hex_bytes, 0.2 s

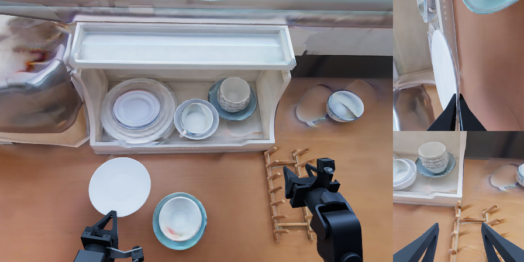R 289 605 149, -10 57 81, 99 0 12, 57. L -181 674 40, 12 49 87, -7 87 -48, 3. Camera 782, 5 92 38, 100 -5 0

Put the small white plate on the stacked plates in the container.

8008008008008008006A67FD82C80B7EE7EC7F1FFF
